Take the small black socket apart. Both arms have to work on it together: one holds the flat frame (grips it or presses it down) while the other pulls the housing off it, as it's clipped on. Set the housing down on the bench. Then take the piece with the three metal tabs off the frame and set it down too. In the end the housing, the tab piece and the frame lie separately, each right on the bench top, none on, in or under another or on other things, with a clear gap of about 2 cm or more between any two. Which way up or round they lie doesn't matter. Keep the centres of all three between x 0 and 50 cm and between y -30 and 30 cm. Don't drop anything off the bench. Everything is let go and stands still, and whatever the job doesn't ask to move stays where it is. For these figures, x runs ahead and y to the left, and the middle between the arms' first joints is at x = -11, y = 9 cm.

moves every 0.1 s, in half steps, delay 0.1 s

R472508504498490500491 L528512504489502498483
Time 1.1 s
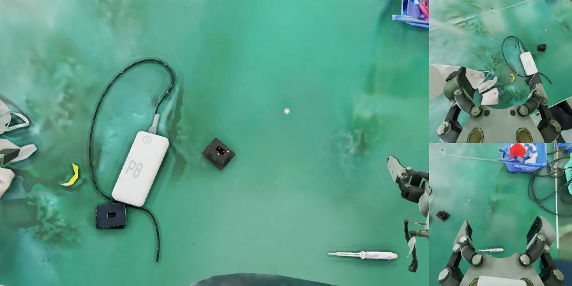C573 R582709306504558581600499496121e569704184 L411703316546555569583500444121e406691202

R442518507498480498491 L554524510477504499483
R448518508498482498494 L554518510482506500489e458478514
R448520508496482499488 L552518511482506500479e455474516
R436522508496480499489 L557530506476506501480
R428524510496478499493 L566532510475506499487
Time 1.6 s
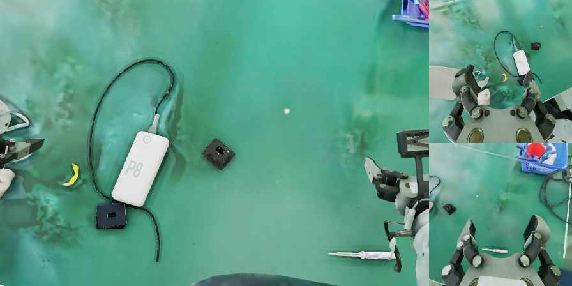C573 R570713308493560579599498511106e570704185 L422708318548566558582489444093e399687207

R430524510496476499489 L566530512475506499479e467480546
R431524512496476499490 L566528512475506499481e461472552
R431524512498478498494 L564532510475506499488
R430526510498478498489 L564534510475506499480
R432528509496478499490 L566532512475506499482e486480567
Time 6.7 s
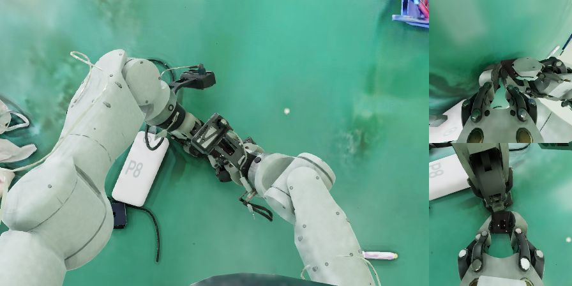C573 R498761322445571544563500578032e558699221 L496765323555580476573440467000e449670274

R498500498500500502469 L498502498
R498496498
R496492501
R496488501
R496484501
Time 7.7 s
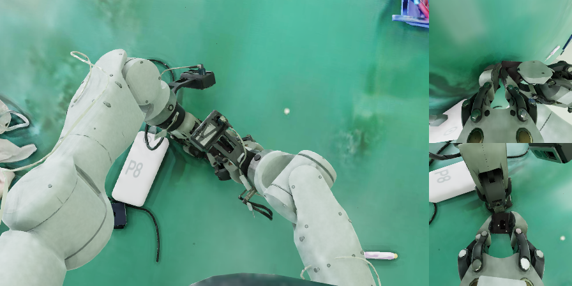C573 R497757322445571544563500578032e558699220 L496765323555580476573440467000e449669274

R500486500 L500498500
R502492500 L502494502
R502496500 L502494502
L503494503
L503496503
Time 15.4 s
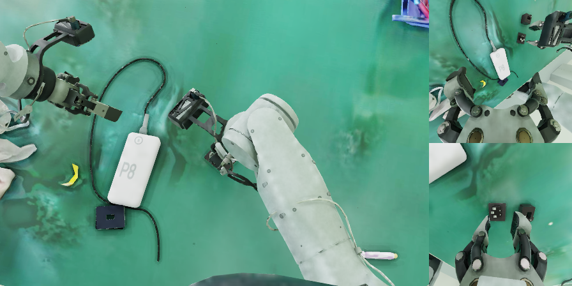C573 R501756322478596518563500578046e548686239 L447728331556583501574451453120e388641264

R491504486497500497500e507496505
R495504489e510496506
R506502501
R504502501
hold
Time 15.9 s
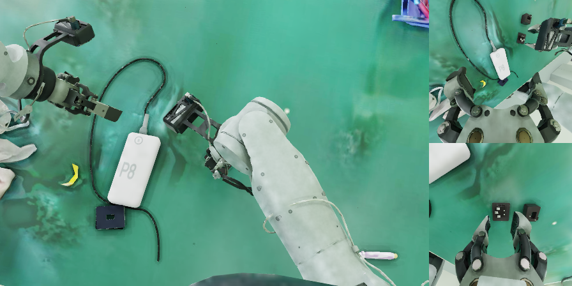C573 R500756320480597517563499578046e548686240 L447728331556583501574451453120e388641264

hold
hold
R500518498498496500500
R500534498498494500500
R502528498
R502520500
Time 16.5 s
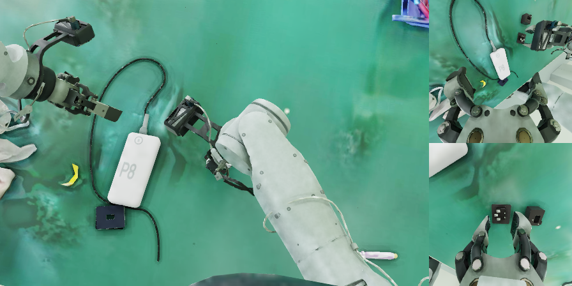C573 R500761320479597516561500579046e548685241 L447728331556583501574451453120e388641264

R498518500
R500512498500498500460
R500504500500498500460
R500500500502500500467
R500500500500500500479
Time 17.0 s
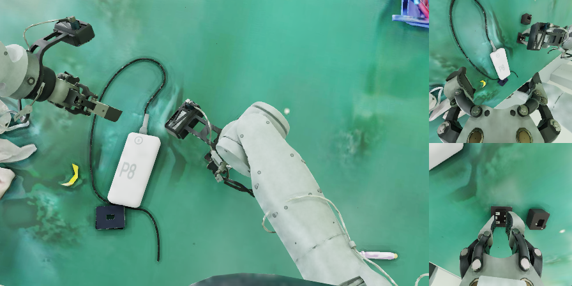C573 R500763320479596516561500579021e547684241 L447728331556583501574451453120e388641264

R500502498500500500479
R500502498500500500479
R500492498
R502486498
R500478500e515500505
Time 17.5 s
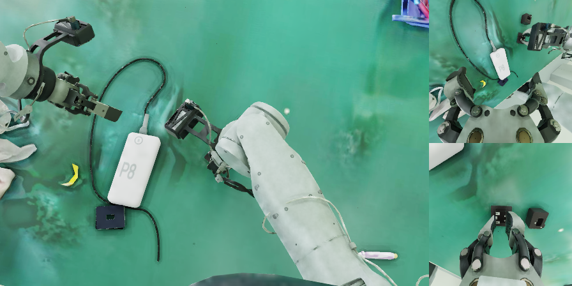C573 R500762320479597516560500580021e548684241 L447728331556583501574451453120e388641264

R500474500e518498506
R505482505
R501492506
hold
hold
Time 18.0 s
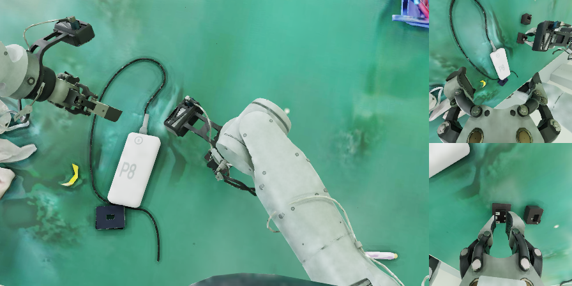C573 R500759320479597516561500580021e550685241 L447728331556583501574451453120e388641264

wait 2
R485498479
R470496458
R463502447
R468504450
R483504469
R486504474e509506494
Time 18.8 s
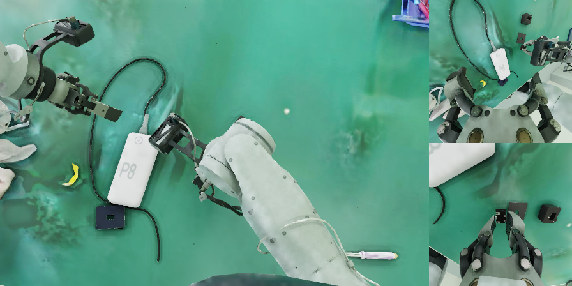C573 R493758311479596516561500579021e550690235 L447728331556583501574451453120e388641264

R488506474e511506495
R492504481
R492510483
R492516483
R493514485
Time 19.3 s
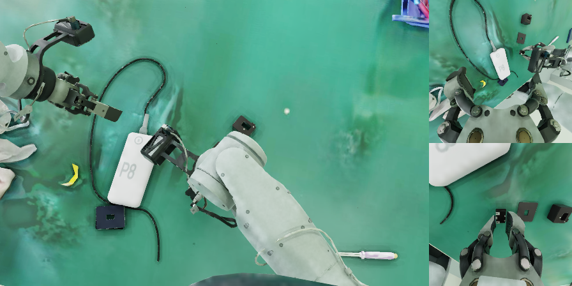C573 R490759306479596516561500579021e551691234 L447728331556583501574451453120e388641264

R496514491
R497514495e508496506
R499516494e508496508
R506516499
R504516499
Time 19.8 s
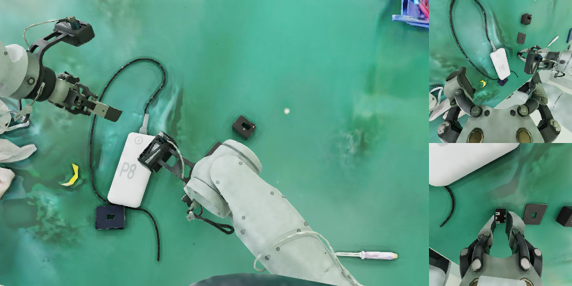C573 R489762304479596516561500580021e551691234 L447728331556583501574451453120e388641264

R502512500
R502506500
hold
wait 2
R500500500500500498518
R500500500500500500518
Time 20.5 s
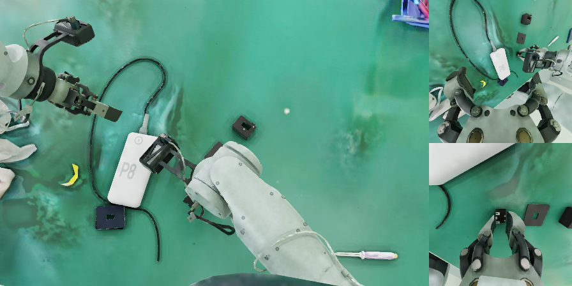C573 R489764304479597516561500579022e551691234 L447728331556583501574451453120e388641264

R500500500500500500515
hold
hold
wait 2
R500466500
R500434500
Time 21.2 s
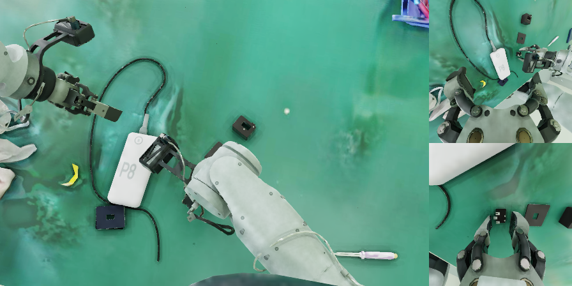C573 R489763304480597515561500579038e552691234 L447728331556583501574451453120e388641264

R513412505505506505514
R536410506510510506514
R564426504513516505533
R578440501516520507527e588514474
R588446500516522507540e596508470
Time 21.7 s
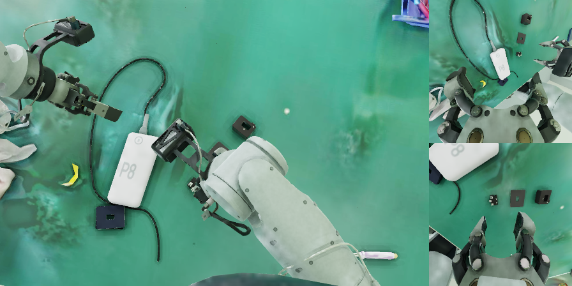C573 R498743305478595524568497573068e562694230 L447728331556583501574451453120e388641264

R593444502516522507528
R580448500514520507534
R571456498513518505521
R540478497507510503512e544492488
R514496497e527490502
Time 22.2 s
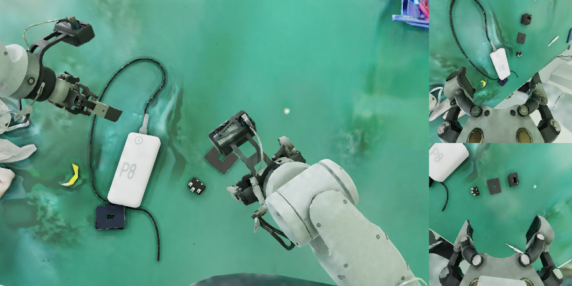C573 R517731305479589539580493560118e579695223 L447728331556583501574451453120e388641264

hold
hold
hold
hold
hold
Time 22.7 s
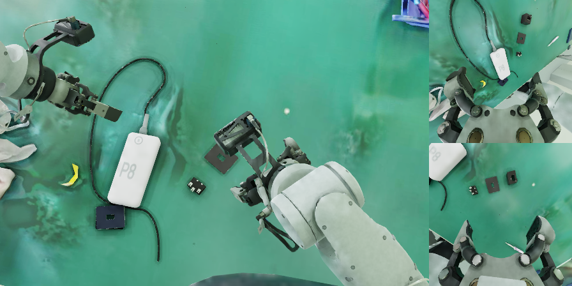C573 R518730305479589540580493559120e582694223 L447728331556583501574451453120e388641264

hold
hold
hold
hold
hold
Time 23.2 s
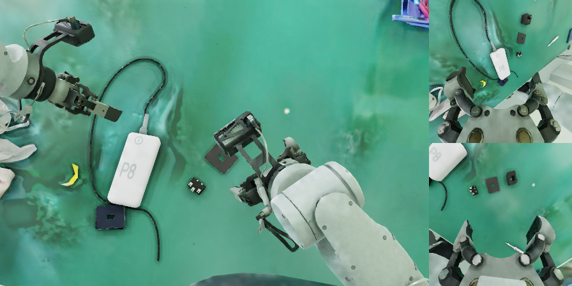C573 R518730305479589540580493559120e582694223 L447728331556583501574451453120e388641264

hold
hold
hold
hold
hold
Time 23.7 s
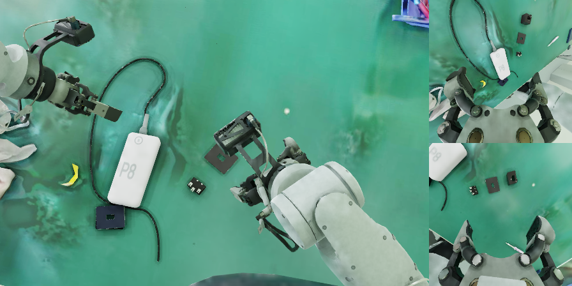C573 R518730305479589540580493559120e582694223 L447728331556583501574451453120e388641264

done
